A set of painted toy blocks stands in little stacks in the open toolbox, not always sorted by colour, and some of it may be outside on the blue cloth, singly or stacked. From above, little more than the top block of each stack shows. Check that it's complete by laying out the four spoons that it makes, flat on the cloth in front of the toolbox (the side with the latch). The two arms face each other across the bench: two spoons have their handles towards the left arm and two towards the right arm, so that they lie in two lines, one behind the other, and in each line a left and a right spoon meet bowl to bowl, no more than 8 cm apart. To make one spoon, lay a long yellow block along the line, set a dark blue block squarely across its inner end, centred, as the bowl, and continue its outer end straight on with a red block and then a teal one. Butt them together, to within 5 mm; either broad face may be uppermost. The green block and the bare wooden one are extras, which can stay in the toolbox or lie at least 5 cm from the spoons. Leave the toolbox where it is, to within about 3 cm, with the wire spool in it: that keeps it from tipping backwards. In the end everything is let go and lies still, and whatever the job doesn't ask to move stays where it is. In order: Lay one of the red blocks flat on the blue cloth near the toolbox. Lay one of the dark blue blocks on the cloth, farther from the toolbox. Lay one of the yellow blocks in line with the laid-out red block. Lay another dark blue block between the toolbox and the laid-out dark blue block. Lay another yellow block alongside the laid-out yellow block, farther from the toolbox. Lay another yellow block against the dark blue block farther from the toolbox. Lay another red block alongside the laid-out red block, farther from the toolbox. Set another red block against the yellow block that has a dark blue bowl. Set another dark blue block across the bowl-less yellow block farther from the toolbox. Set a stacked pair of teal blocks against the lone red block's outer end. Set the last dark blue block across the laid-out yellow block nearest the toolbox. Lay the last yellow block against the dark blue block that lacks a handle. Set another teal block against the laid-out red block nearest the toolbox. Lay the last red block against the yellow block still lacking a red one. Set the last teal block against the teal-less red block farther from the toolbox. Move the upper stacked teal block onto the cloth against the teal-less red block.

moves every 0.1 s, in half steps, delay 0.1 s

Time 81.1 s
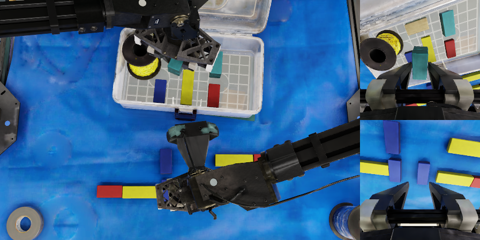C578 R508682250497600500599503512037 L498666314500600501591500459026

L435502461500524500490
L430506457500526502490
L436506459500524502490
L436510457500524502490
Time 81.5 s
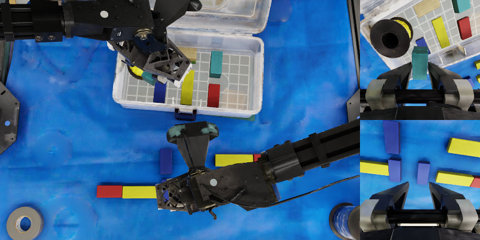C578 R508682250497600500599503512037 L486665308501600502585500447026

L432514456500524502490
L436516459500524502490
R497494512500500500519 L436518457500524502490
R493484523500500500519 L434518454499524504490
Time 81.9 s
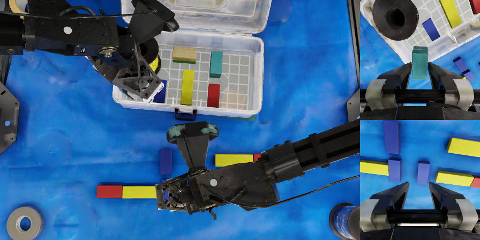C578 R508682250498600500599502512041 L474665302502600502577500436026

R491480531500500500511 L436518455499524504490
R483478547 L437520451499524504490
R478476563 L434522448499526504490
R475478566 L439522451499524504490
